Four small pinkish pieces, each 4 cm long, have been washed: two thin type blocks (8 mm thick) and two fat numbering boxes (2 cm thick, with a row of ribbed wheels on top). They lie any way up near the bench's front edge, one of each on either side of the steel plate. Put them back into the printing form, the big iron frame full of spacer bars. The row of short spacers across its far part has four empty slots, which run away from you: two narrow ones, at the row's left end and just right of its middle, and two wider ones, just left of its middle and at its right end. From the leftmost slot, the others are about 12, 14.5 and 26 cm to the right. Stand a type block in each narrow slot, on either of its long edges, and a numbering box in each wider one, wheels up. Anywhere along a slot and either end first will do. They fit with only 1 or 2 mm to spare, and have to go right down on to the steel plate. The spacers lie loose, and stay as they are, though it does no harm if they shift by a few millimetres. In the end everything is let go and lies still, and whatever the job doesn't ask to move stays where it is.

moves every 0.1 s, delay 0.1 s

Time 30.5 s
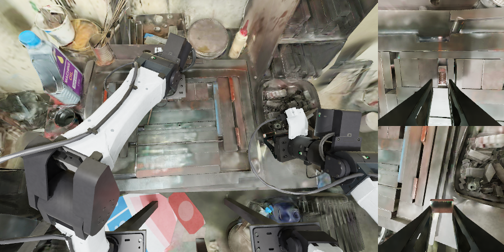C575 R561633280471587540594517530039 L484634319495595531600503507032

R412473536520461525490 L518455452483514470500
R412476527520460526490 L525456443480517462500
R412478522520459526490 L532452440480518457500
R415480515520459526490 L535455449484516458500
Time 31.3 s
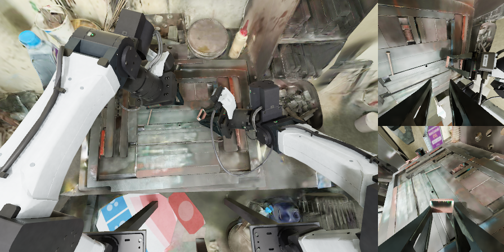C575 R511634295415549519536527589039 L494611298551586502586449497034

R485477502508489509490 L517524494495505492500
R491477504507493507490 L511523490493504495500
R492478506507495506490 L508517488493504496500
R493480507507495505490 L507511489494503496500
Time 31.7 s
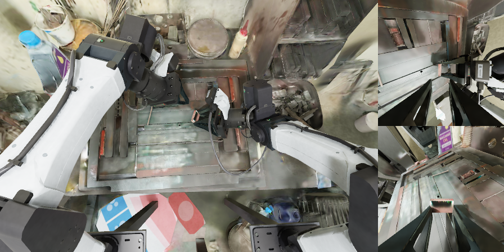C575 R507633294411544513527527593039 L497614300556583502583444495034

R494481506506496504490 L507510489495503497500
R495485504505496504490 L507511489495503497500
R497491501502498502490 L507511489495503497500
R499494501 L506508491496503497500
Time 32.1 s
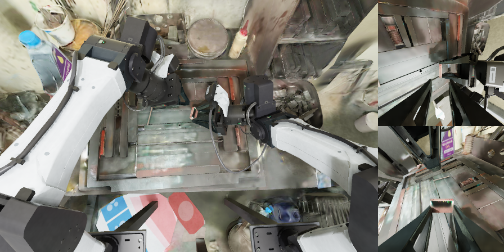C575 R506629296409540512523524594039 L497615299557582500582443496034

R500496501 L505505494498503498500
R500498501 L503502497
L501501498
hold
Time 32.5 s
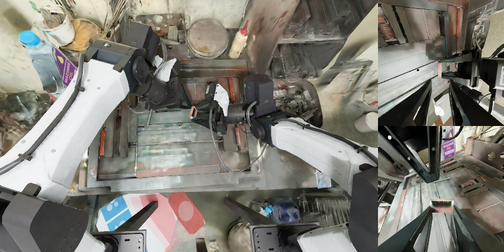C575 R506629296409539511522523595039 L499617298559581497581441495034

hold
hold
hold
L501504500
L503507500499499501500
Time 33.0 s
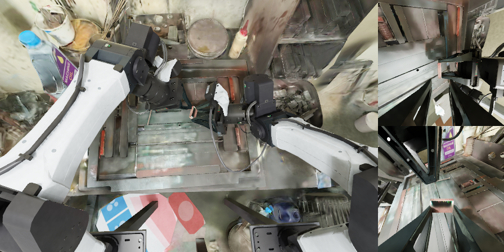C575 R506629296409539511522523595039 L499617297559581496580441495034

L507512500
L508513500
L507513499497498501500
L505511500497497501500
